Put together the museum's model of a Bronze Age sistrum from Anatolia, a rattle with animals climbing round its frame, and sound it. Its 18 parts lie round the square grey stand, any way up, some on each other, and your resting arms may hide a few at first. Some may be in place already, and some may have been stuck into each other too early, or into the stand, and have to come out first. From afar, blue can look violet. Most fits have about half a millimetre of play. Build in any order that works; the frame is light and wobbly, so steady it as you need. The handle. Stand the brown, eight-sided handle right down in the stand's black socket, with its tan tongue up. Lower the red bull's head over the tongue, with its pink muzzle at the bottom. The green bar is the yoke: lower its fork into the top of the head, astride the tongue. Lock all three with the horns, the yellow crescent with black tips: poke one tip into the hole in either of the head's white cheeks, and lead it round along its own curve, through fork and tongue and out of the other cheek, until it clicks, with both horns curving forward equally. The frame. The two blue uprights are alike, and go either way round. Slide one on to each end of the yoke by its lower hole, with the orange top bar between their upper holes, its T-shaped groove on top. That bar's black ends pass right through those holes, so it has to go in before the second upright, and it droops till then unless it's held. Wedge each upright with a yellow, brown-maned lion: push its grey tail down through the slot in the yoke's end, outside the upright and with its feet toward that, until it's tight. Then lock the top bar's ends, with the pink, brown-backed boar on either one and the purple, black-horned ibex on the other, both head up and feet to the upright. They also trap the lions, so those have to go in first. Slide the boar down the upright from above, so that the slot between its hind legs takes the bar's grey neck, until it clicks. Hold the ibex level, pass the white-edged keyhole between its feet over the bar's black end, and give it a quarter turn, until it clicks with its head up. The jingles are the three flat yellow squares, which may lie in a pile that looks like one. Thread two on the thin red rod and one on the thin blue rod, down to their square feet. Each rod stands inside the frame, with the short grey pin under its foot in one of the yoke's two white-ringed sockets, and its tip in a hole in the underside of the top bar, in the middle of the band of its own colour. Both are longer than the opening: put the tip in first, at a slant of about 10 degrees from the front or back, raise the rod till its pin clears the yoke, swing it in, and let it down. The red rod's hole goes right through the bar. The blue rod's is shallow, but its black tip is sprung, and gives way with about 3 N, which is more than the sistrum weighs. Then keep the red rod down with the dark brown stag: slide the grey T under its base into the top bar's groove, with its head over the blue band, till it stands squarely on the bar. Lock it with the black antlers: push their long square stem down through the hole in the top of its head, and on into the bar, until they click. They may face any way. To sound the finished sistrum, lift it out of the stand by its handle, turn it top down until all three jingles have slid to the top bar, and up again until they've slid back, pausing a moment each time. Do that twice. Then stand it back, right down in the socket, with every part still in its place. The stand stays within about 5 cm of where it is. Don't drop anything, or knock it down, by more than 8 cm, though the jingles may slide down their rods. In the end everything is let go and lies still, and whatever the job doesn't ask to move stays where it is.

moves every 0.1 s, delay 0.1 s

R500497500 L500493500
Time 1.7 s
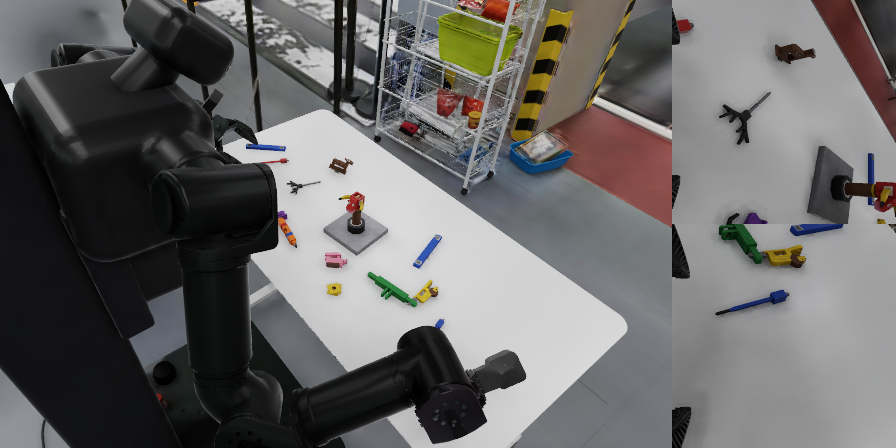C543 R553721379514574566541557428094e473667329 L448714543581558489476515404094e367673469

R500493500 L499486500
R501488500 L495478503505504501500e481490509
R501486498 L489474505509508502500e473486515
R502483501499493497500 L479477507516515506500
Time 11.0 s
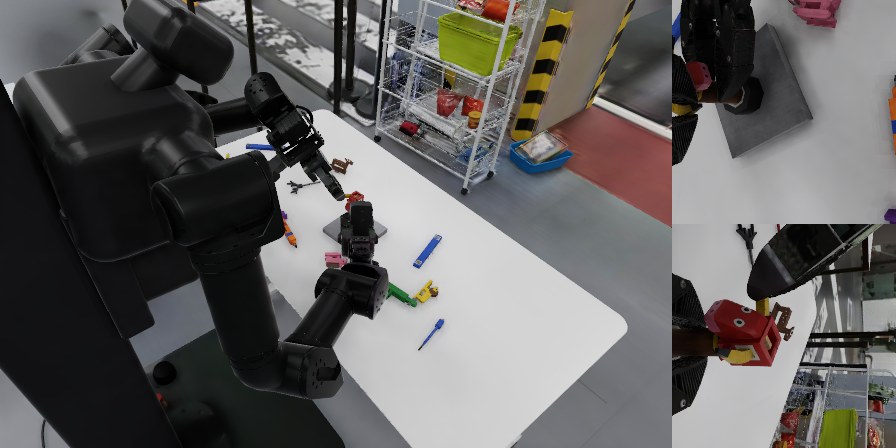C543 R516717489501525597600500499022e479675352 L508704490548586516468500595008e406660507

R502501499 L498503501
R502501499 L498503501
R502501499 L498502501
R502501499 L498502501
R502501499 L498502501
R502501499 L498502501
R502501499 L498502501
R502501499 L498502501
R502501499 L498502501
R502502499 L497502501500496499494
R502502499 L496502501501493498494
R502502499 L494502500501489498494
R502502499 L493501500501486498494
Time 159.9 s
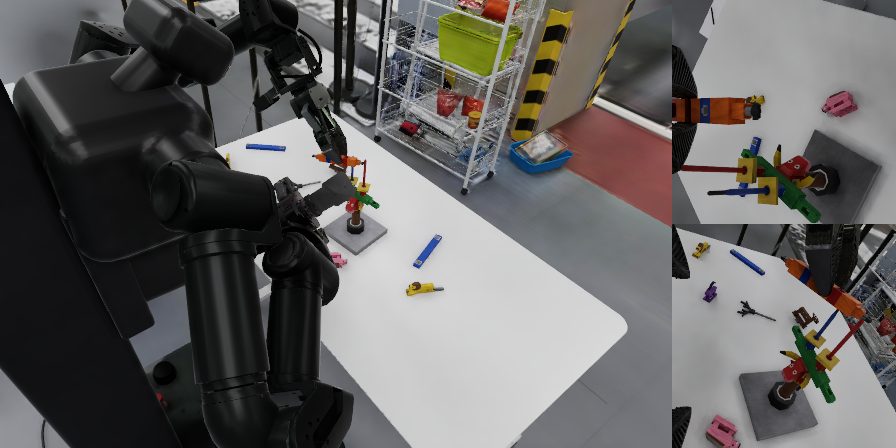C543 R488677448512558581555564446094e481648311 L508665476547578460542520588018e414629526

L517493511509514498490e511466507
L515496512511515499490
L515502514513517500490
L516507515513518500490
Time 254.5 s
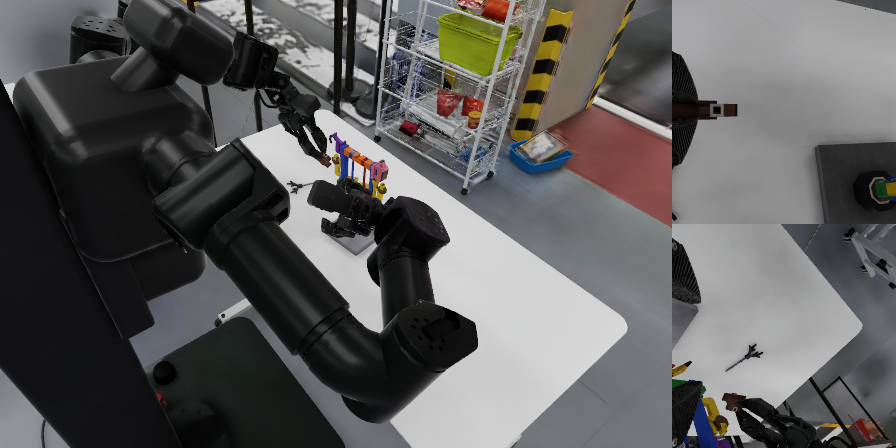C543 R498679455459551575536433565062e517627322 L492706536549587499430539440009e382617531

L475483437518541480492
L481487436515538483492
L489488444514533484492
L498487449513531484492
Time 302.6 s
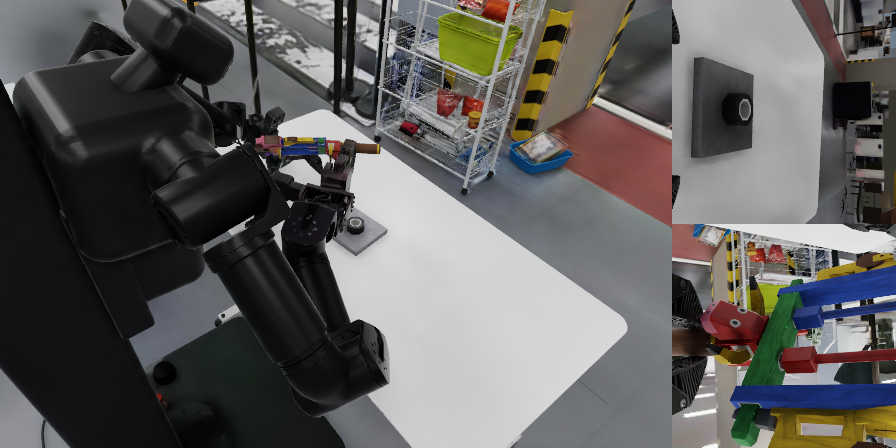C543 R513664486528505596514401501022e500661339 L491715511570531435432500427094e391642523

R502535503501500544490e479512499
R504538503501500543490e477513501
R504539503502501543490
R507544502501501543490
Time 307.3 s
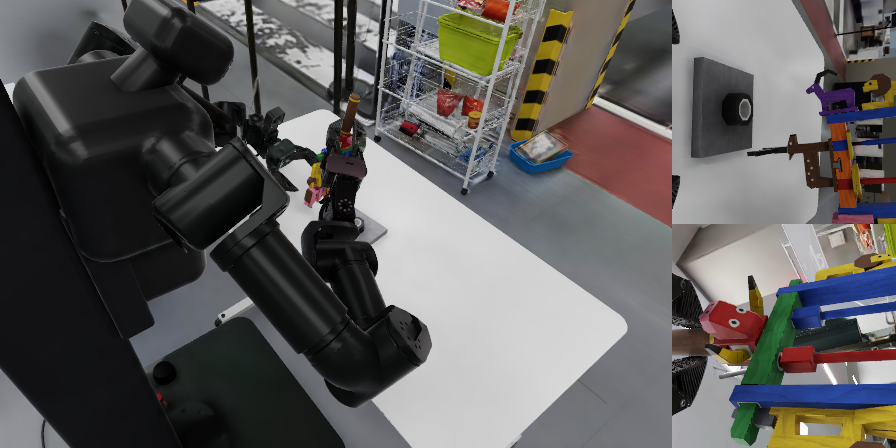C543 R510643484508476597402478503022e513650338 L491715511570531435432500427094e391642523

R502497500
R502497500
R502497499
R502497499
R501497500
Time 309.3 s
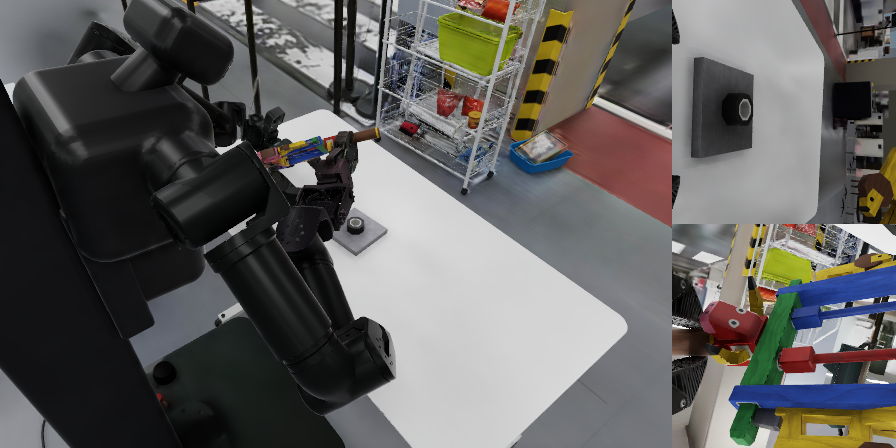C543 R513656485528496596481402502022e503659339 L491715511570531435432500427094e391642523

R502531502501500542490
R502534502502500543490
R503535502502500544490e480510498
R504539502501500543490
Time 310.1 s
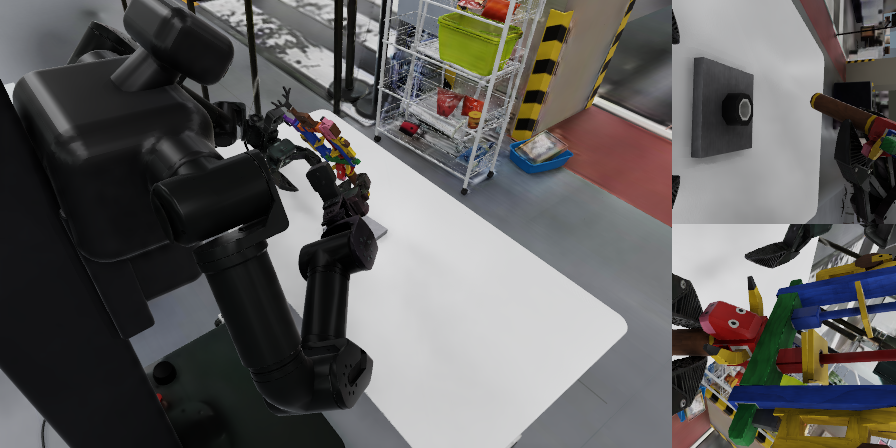C543 R515689488512524596590456499022e490667340 L491715511570531435432500427094e391642523

R505543502501501533490
R504532501501501523490
R503521501501500514490
R500507502501499506490
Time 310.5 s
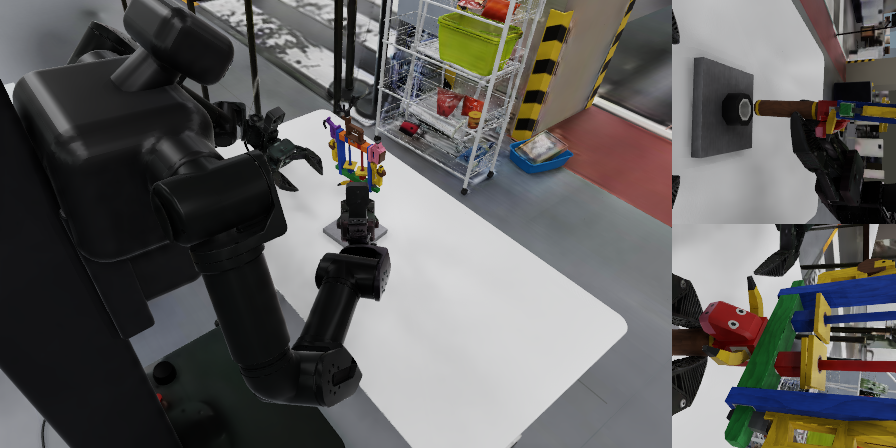C543 R517706488502526596600498498021e485671346 L491715511570531435432500427094e391642523

hold
R498496501e495502501
R498497501e495502501
R497497501
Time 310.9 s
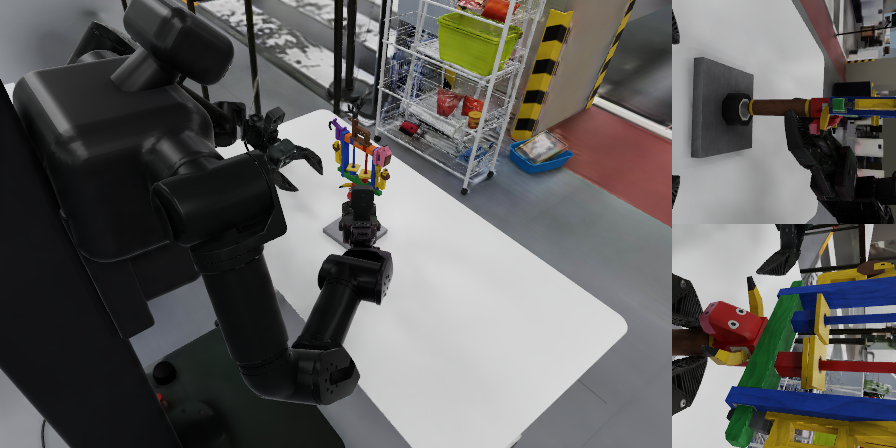C543 R517706489502526596600499498021e484672347 L491715511570531435432500427094e391642523

R498497501
R499498500
hold
hold
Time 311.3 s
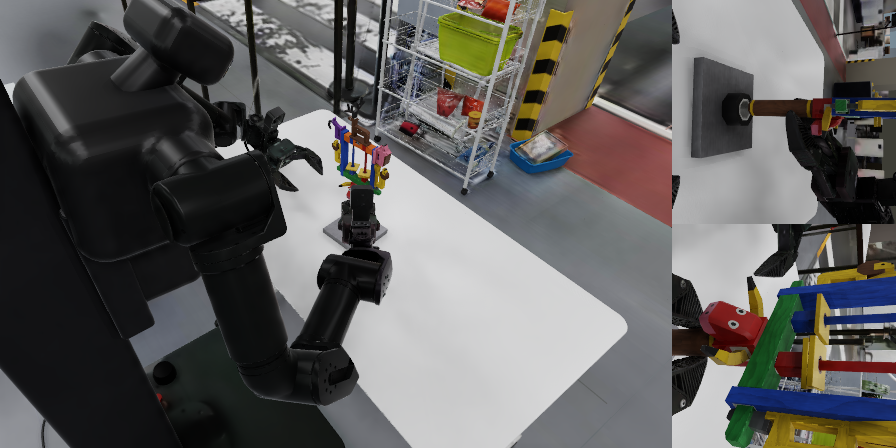C543 R517705489502526597600499498021e484672347 L491715511570531435432500427094e391642523

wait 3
R499502501499501500490
R499504501
R499504500
R499506500
R499507500
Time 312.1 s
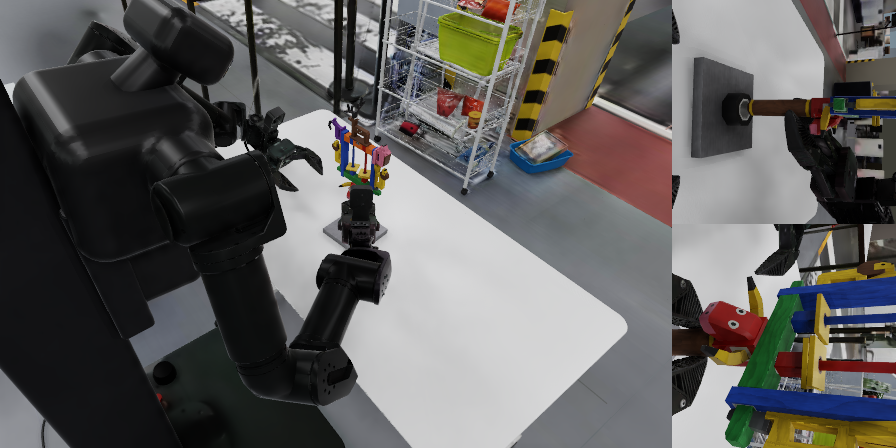C543 R517706489503526596600499497021e483672347 L491715511570531435432500427094e391642523

R498507500
R499506500
R498505500
R499506500
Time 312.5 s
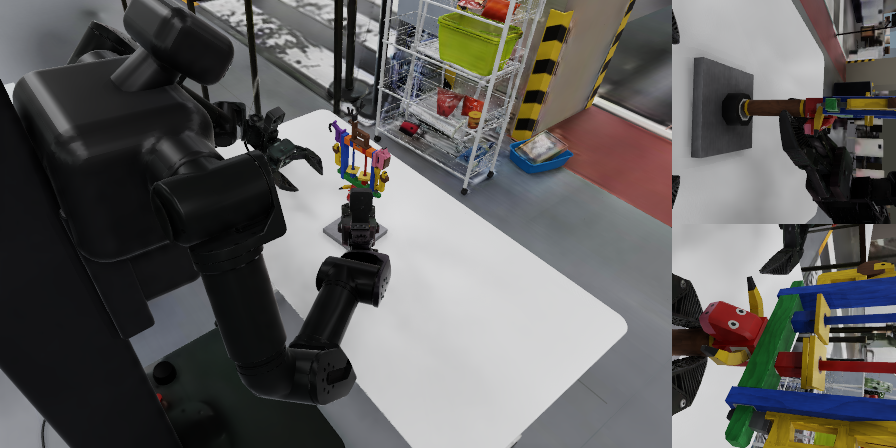C543 R517708489503526596600499497021e483672348 L491715511570531435432500427094e391642523

R499506500
R499506500
R499506500
R499506500
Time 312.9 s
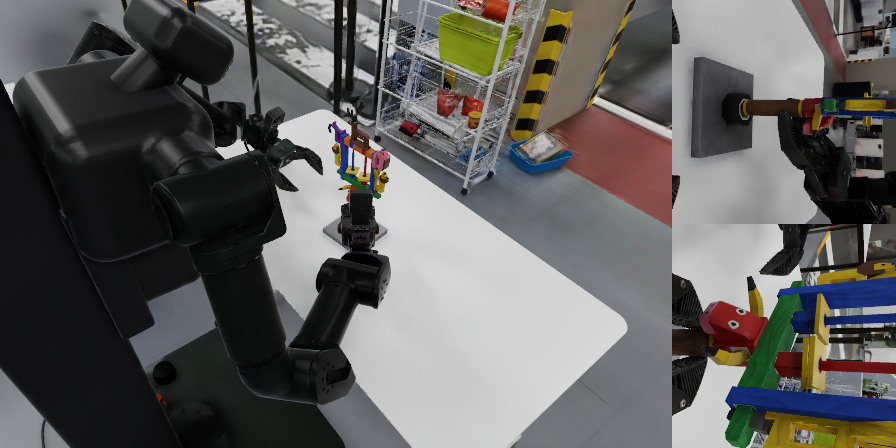C543 R517708489502525597600499498022e483672348 L491715511570531435432500427094e391642523

R499505500
R499505499
R500505499
R500505499
R500505499
R500505499
R500505499
R500505499
R500505499
R500505499
R500505499
R500502499
R500500498
R500498499
R500495499
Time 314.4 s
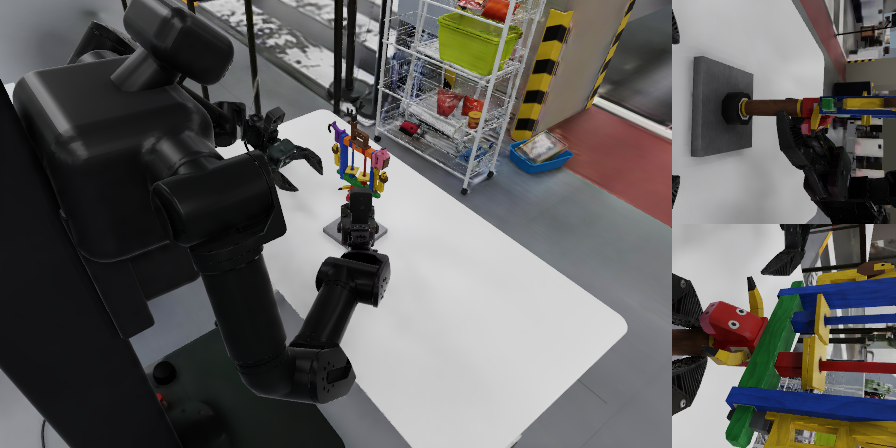C543 R517709489502527596600499498022e483672348 L491715511570531435432500427094e391642523

R500494500
R501496500
R501498500
R501498500
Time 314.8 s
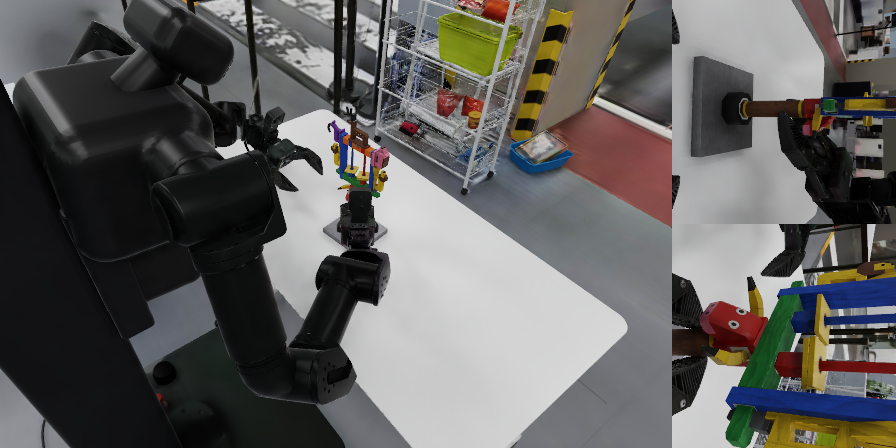C543 R516708489502527596600499498022e483672348 L491715511570531435432500427094e391642523

R501498499
R501498500
R501498500
R501498500
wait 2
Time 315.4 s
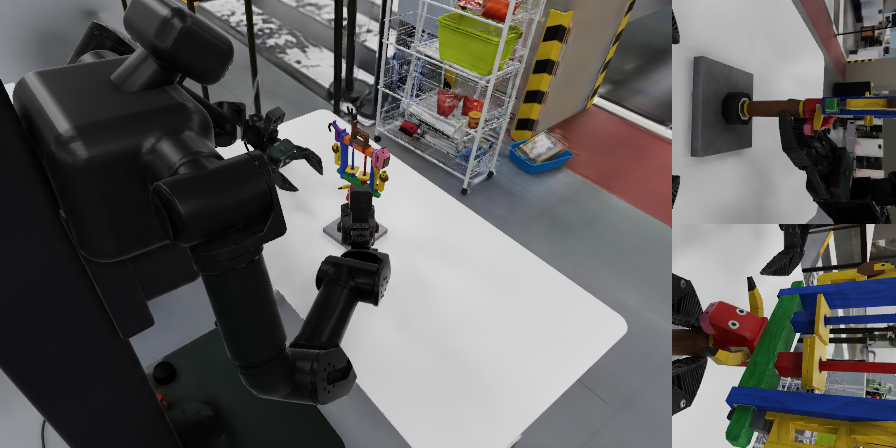C543 R517708489502527596600499498022e483672347 L491715511570531435432500427094e391642523

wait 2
R500501500
R500502501
R500504500
R499504500
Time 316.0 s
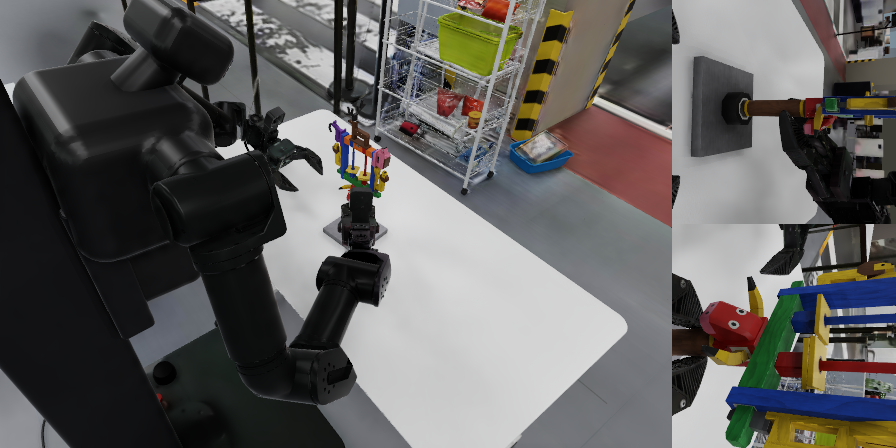C543 R517708489503526596600499497022e483672348 L491715511570531435432500427094e391642523

R498505501
R498506501
R498506500
R499505500
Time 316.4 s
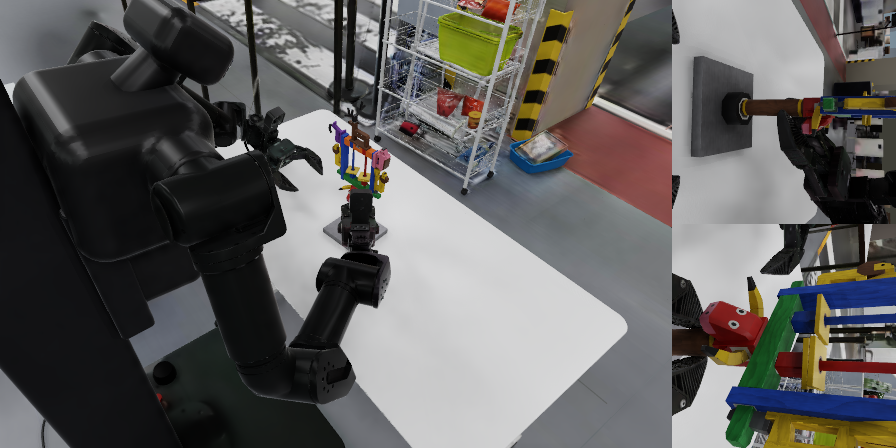C543 R517708489503526597600499498022e483672348 L491715511570531435432500427094e391642523

R499505500
R499505500
R499505500
R499505500
R499504499
R499504499
R499504499
R499504499
R499504499
hold
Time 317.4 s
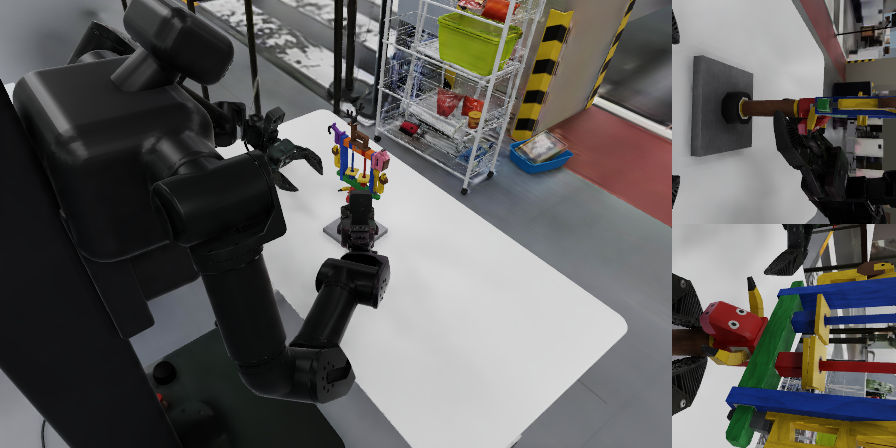C543 R517709489502526596600499498022e483673348 L491715511570531435432500427094e391642523

hold
R501502500
R500505500
R500505501
R500505501
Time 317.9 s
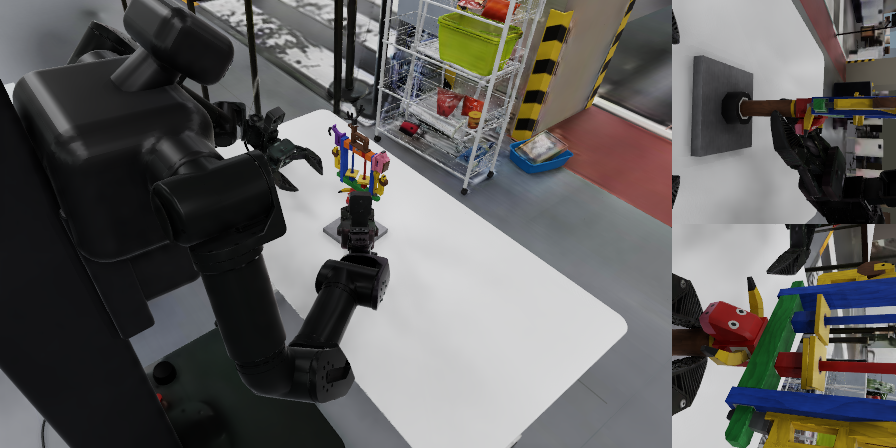C543 R517711489503527596600500498022e483673348 L491715511570531435432500427094e391642523

R500504501
R500503500
R500502500
R500503501
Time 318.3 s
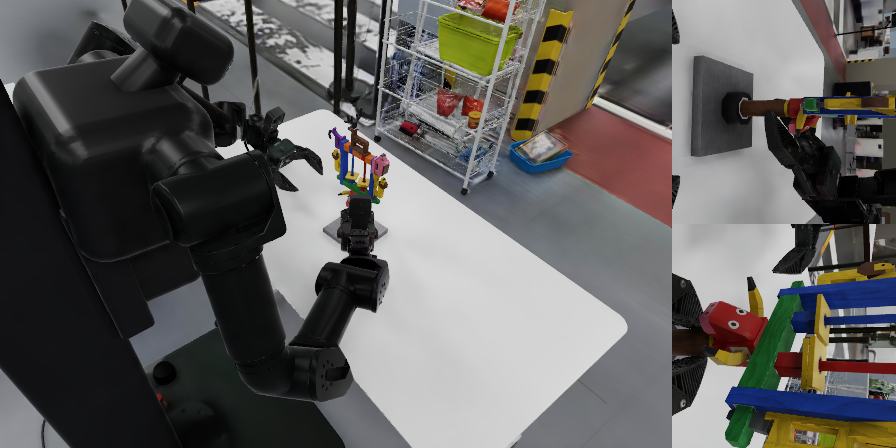C543 R517713489503527596600500497022e482673349 L491715511570531435432500427094e391642523

R500504501
R500504500
R500503500
R500502501
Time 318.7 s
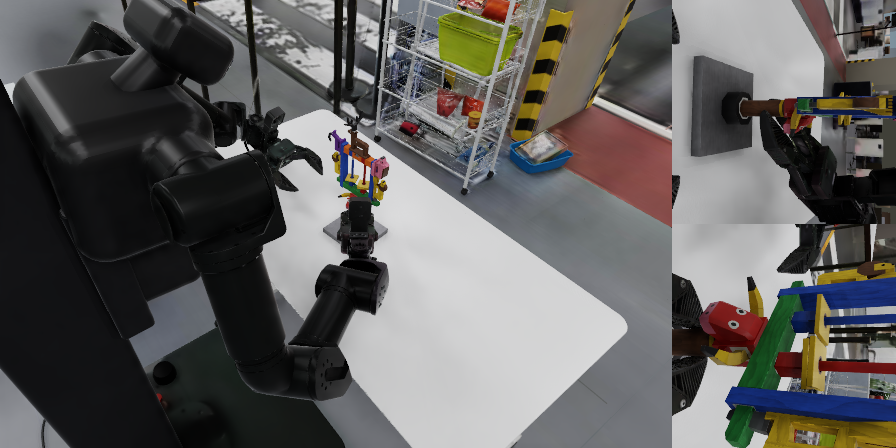C543 R517715489503527596600500497022e482673350 L491715511570531435432500427094e391642523

R500502501
R500503501
R500503501
R500502501
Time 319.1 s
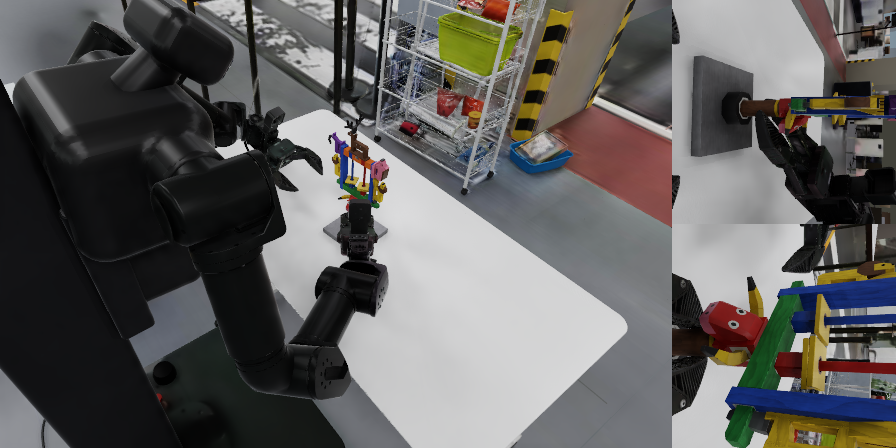C543 R517716489503527596600500497022e482673350 L491715511570531435432500427094e391642523

hold
hold
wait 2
R500501500499499500514
R500501500499499500512
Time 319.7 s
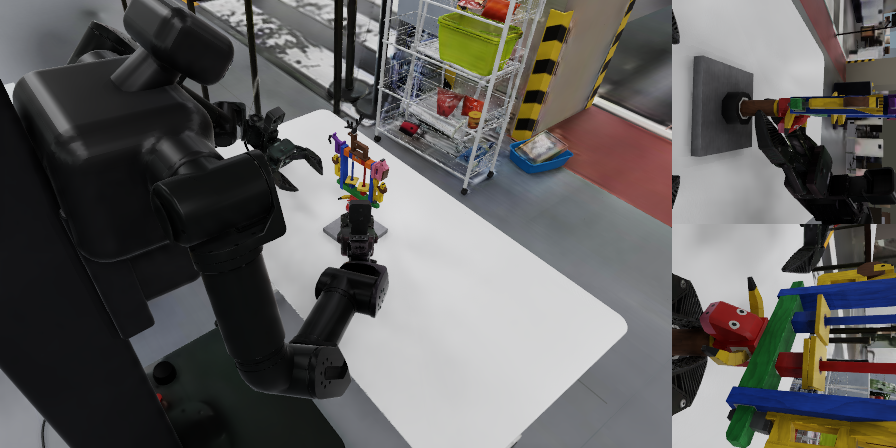C543 R517716489502526596600499498022e482673350 L491715511570531435432500427094e391642523

R500500500500500500510
hold
hold
hold
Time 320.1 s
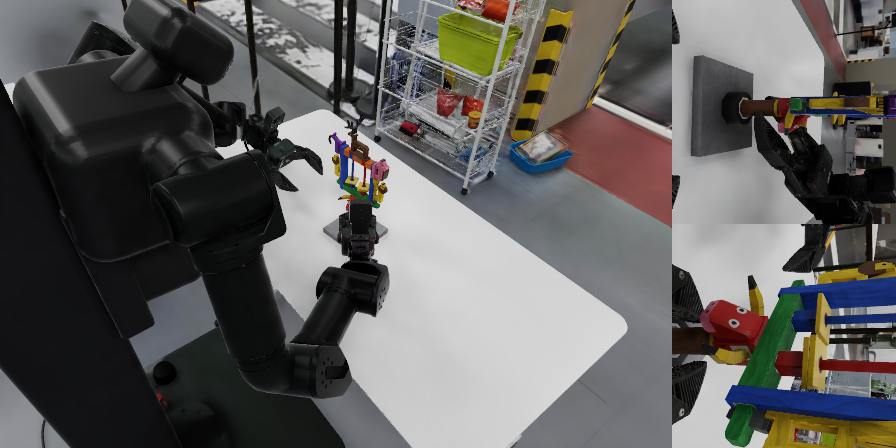C543 R517716489502527596600499498032e482673350 L491715511570531435432500427094e391642523

hold
R499499495
R500497490
R501494479
R502490471
R501487459
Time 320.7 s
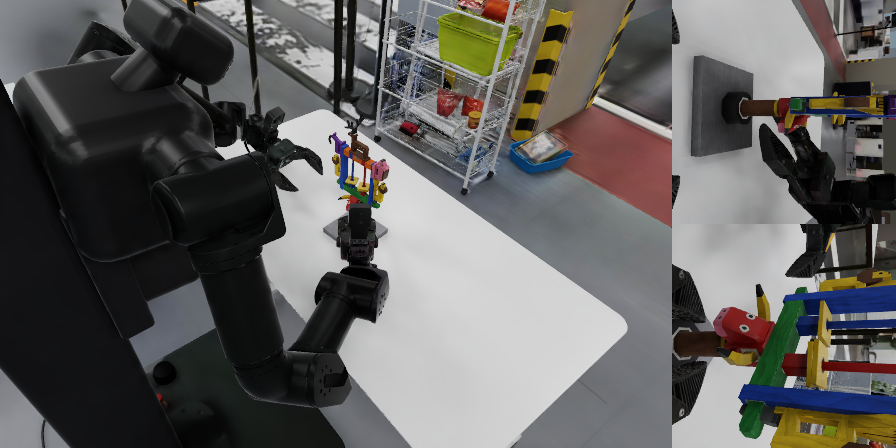C543 R516715483502527596600500498032e482671344 L491715511570531435432500427094e391642523

R501483451
R501485452
R501487457
R501490470
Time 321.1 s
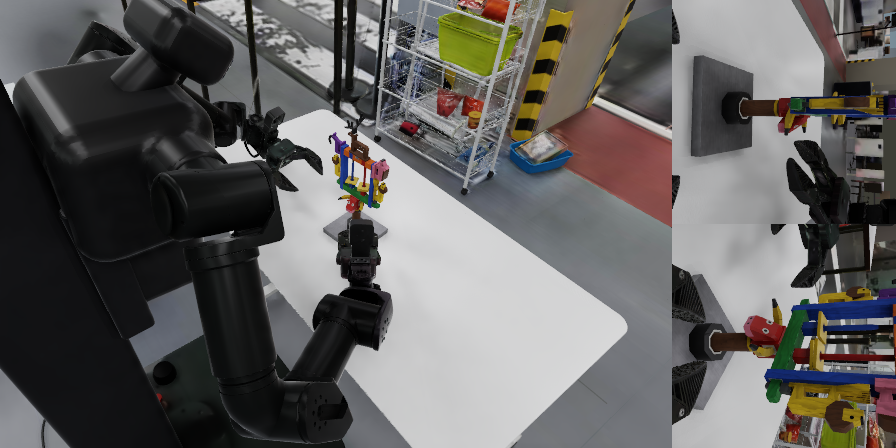C543 R516710465502527596600500498032e480664329 L491715511570531435432500427094e391642523

R501494481e494491486
R501495493e494498495
R502497498
R501497500
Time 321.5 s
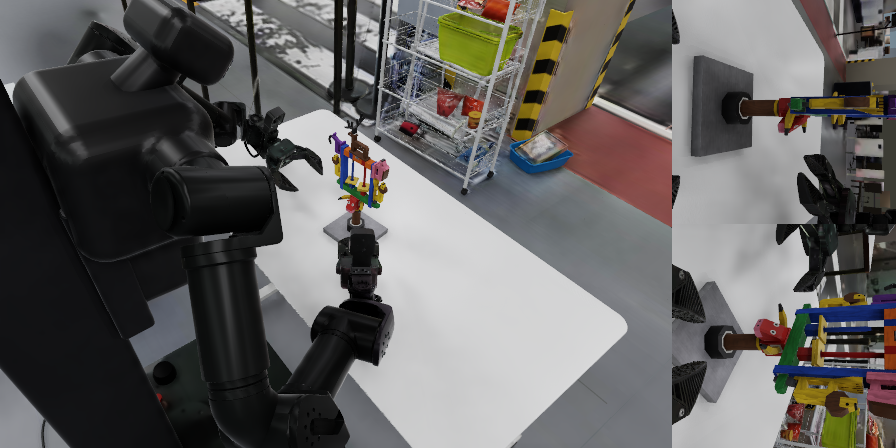C543 R516708458502527596600500498032e479660322 L491715511570531435432500427094e391642523

hold
hold
R502498500
hold
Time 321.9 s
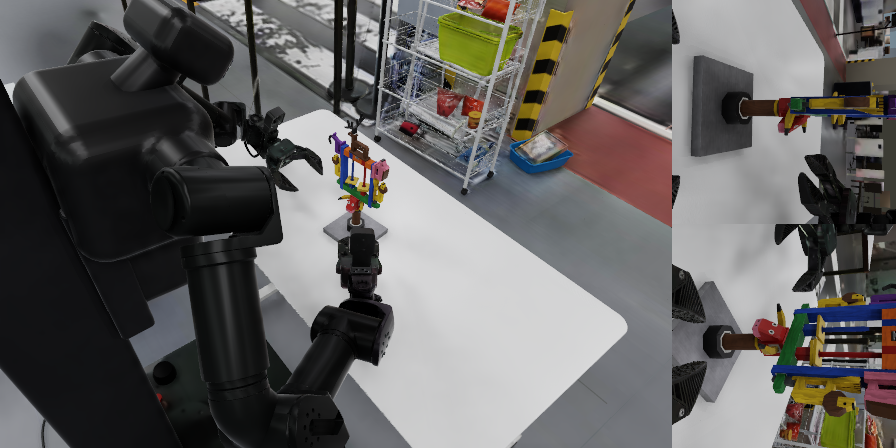C543 R516708458502527596600500498032e479660322 L491715511570531435432500427094e391642523

hold
hold
hold
hold
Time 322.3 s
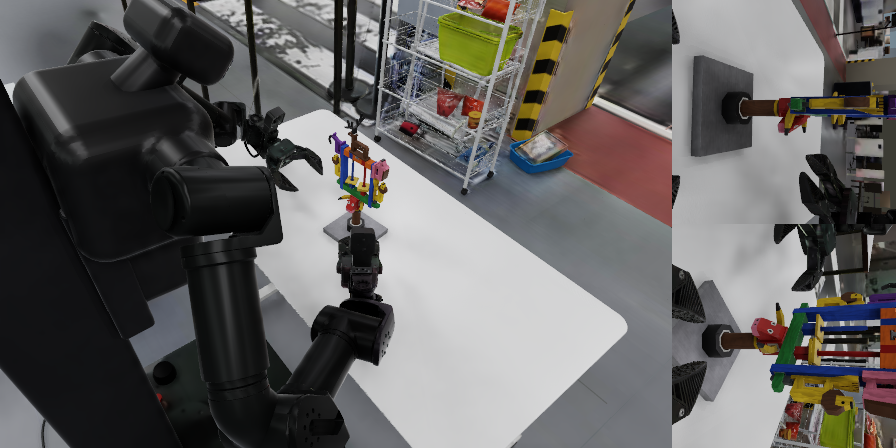C543 R516708458502527596600499498032e479660322 L491715511570531435432500427094e391642523

hold
hold
hold
hold
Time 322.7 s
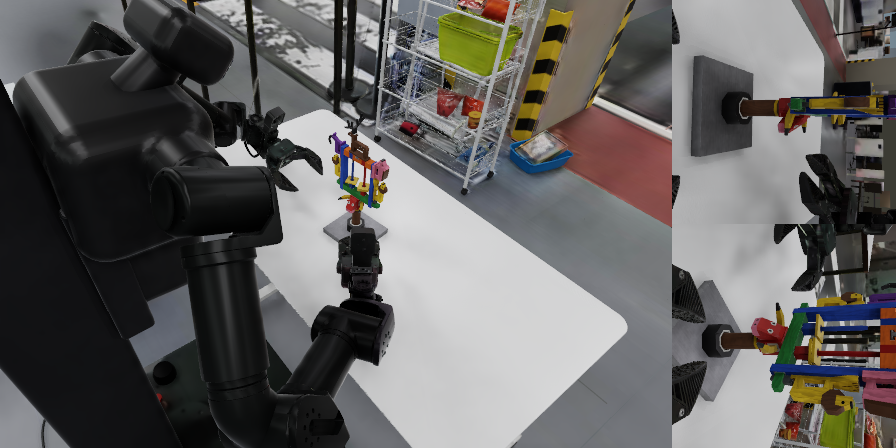C543 R516708458502527596600499498032e479660322 L491715511570531435432500427094e391642523

hold
hold
hold
hold
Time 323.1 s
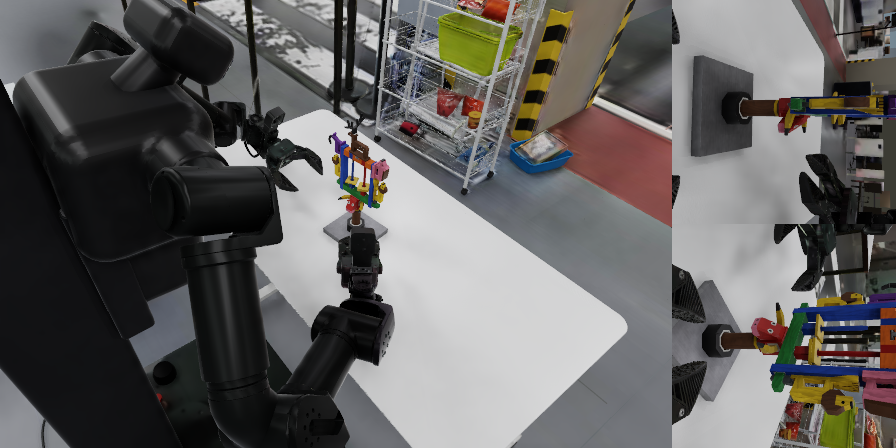C543 R516708458502527596600499498032e479660322 L491715511570531435432500427094e391642523

done
